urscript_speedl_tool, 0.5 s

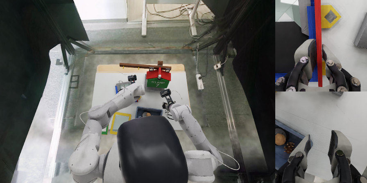R 196 1097 375, -20 81 54, 94 0 35, 33. L -28 1207 519, -6 91 40, 99 -1 17, 9. Camera 1239, -1 92 39, 100 1 0

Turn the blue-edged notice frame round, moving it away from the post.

speedl(in_tool([0.000, 0.000, 0.000, 0.00, 0.00, 0.00]), a=5) # right
rq_move(190) # right
speedl(in_tool([-0.001, 0.004, 0.000, 0.00, 0.00, 0.01]), a=5) # left
rq_move(206) # left
